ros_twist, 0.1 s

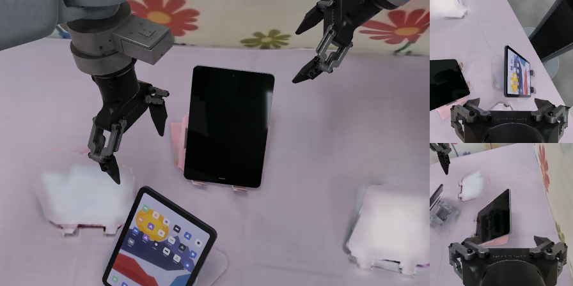R 629 -94 215, -12 55 -83, 98 -5 -17, 102. L 432 118 226, -33 -15 -93, -86 46 23, 101. Camera 95 -13 1017, 42 3 -90, 8 -100 0

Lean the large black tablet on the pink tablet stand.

right_twist: {linear: {x: 0.001, y: 0.000, z: -0.007}, angular: {x: 0.00, y: 0.00, z: 0.00}}
right_gripper: {position: 0.102}
left_twist: {linear: {x: 0.000, y: 0.000, z: 0.000}, angular: {x: 0.00, y: 0.00, z: 0.00}}
left_gripper: {position: 0.102}
